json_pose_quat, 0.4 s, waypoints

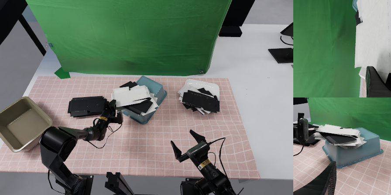R 174 -195 220, 85 50 -16, 51 -86 0, 100. L 407 156 133, 96 -21 -20, -21 -2 -98, 12. Camera -101 -39 941, 56 1 -83, 2 -100 0
{"right": {"position": [0.174, -0.195, 0.220], "rotation": [0.171, -0.734, -0.202, -0.626], "gripper": 0.100}, "left": {"position": [0.407, 0.156, 0.133], "rotation": [0.379, -0.504, 0.590, -0.505], "gripper": 0.012}}

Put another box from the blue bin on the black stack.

{"left": {"position": [0.396, 0.159, 0.148], "rotation": [0.384, -0.502, 0.566, -0.529], "gripper": 0.000}}
